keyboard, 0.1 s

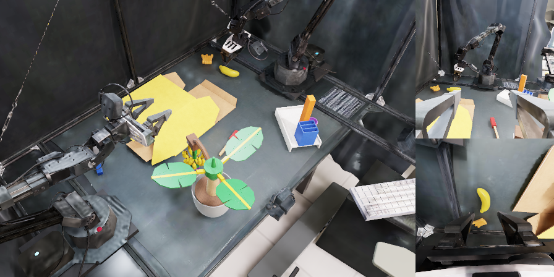R 87 840 1099, -15 98 9, -59 -2 -81, 56. L -131 613 606, 68 -1 73, 73 -10 -68, 63. Camera 918, 0 78 63, 100 0 0

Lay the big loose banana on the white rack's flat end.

R> f2
